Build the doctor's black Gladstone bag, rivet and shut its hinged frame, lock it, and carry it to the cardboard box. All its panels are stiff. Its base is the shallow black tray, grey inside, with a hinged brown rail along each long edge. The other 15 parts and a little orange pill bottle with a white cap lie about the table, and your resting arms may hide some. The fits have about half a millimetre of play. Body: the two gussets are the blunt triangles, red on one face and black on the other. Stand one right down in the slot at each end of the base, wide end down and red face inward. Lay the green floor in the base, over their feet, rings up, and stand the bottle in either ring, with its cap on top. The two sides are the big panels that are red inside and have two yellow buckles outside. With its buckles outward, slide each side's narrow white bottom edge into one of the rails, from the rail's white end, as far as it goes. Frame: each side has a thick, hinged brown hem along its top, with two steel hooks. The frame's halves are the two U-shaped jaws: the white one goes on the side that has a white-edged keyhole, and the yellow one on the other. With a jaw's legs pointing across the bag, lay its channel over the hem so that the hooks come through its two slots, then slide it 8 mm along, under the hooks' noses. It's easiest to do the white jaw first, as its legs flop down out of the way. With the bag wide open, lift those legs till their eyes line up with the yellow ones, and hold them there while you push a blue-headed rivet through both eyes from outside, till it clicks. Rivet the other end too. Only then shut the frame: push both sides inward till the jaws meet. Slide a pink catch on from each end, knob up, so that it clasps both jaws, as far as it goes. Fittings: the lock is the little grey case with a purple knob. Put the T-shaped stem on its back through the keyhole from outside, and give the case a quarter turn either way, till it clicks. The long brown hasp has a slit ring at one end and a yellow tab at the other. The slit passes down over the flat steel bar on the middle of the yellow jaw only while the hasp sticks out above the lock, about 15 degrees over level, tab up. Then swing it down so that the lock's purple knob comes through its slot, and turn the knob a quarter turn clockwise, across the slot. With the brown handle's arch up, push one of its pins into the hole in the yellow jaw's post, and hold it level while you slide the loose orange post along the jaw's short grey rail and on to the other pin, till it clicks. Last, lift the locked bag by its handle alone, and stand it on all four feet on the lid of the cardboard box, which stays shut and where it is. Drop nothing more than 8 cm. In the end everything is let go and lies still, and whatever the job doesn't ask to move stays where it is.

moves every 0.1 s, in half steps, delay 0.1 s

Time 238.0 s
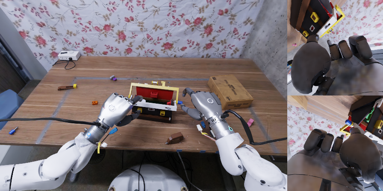C547 R543619354468567567481565426030e622575234 L493618343545559567515421560034e388571256

R501468502499476498500 L435512488491488494500
R505462512500474498500 L424518492489486493500
R504474509502482499500e513468505 L450512492493490496500e491488469
R500482510503482497500e504488499 L453512491495490497500e491490467
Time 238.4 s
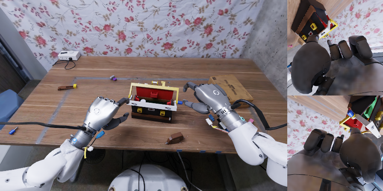C547 R544611355458567561495566425030e629562239 L480619342542562567506425566034e384565251

R488484507498478500500 L439514487492486492500
R488478514498476500500 L427522487488484491500
R494480515502484499500e499506506 L453514491493492496500
R479484518502484499500e488532505 L453510491493492496500
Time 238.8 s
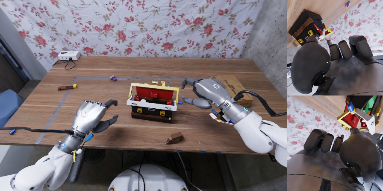C547 R541609356449567554504564424030e629561241 L470622341539563567496428570034e383562247

R459490517500478500500 L438510491492486492500e493484468
R448486520502474500500 L426516491489484493500e495490443
R468482521504484501500 L450516486493490496500
R458488521504486501500 L449524482489488495500
